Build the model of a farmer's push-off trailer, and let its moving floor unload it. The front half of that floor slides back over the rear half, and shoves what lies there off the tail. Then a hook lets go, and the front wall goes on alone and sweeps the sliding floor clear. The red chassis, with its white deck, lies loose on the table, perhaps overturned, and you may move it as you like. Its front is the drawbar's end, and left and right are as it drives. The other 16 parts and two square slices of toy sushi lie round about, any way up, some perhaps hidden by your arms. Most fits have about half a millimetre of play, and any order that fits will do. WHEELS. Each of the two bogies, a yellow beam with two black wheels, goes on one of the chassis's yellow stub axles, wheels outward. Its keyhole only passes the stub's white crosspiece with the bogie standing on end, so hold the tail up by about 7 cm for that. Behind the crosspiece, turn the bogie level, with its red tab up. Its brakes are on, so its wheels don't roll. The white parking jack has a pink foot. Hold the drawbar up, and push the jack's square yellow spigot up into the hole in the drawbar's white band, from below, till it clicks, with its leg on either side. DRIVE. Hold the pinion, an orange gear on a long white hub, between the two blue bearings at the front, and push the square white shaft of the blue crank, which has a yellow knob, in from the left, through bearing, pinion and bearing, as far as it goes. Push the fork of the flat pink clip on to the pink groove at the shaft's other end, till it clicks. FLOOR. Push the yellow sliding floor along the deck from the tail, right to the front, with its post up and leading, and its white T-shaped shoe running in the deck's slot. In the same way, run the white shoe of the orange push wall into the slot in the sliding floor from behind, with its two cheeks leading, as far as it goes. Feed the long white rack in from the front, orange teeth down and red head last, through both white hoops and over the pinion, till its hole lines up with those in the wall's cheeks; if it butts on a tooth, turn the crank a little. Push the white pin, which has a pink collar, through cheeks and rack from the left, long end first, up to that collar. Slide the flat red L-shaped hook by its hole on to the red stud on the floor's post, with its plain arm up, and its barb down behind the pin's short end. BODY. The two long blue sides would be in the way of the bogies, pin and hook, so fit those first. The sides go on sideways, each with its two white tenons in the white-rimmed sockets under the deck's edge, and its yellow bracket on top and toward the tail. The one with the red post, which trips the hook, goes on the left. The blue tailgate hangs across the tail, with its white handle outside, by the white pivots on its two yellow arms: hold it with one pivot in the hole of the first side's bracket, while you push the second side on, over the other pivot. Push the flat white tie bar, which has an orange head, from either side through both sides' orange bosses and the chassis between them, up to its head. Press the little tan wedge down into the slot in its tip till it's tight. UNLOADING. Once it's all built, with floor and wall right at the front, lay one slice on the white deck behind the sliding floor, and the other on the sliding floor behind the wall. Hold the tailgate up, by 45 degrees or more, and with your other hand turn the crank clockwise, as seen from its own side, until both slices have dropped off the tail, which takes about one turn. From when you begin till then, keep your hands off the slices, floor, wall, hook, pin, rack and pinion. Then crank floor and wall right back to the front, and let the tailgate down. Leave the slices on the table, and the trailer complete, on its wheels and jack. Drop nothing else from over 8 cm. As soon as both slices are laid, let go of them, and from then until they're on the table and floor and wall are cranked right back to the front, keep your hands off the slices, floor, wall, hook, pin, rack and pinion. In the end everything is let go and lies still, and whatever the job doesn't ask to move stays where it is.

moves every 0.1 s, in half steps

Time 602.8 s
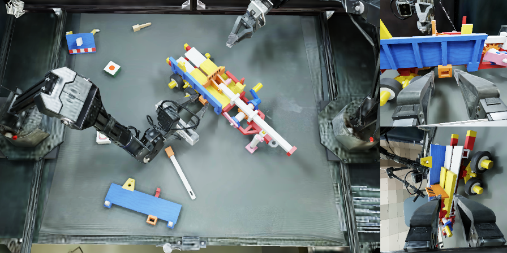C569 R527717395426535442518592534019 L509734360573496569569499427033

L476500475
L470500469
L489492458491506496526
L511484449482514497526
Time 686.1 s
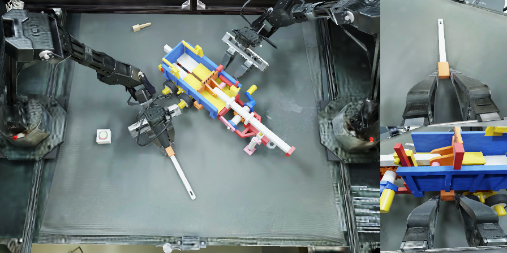C569 R524733375438543434427499569024 L485748325539554425412498452017

hold
L500488500
L500478500
L502462499
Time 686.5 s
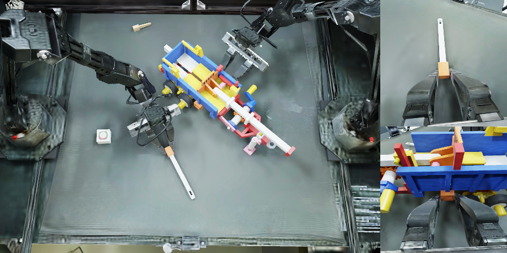C569 R524733375438543434427499569024 L485746325538555426412498453017

L503452501
L503438498498496497490
L502430499498494497490
L499418498498488497490
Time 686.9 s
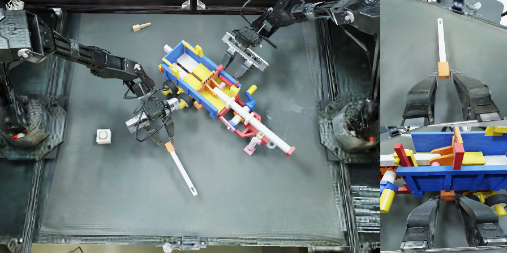C569 R524733375438543434427499569024 L486736326541555427413498450017

L494412494498482497490
L494402494501472497490
L491396493501466497490
L491394493500460496490
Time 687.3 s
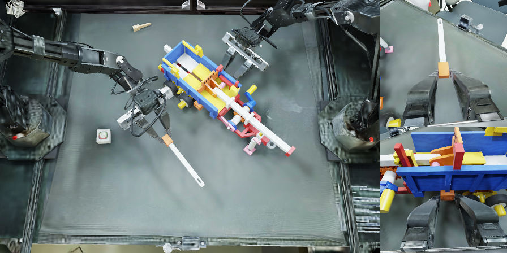C569 R524733375438543434427499569024 L485719325554554436424499435017

L491398496500458496490
L491410496500456496490
L491416496500456496490
L492430498501456497490
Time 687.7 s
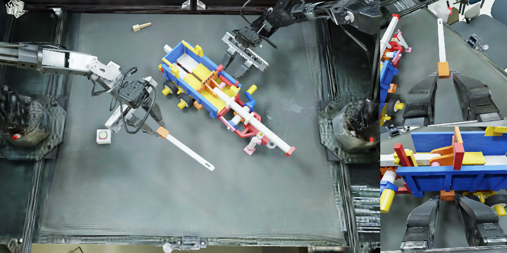C569 R524733375438543434427499569024 L483702324570554452444499417017

L492438498501458497490
L494450501502458496490
L495462503505462497490
L499476503507474496490
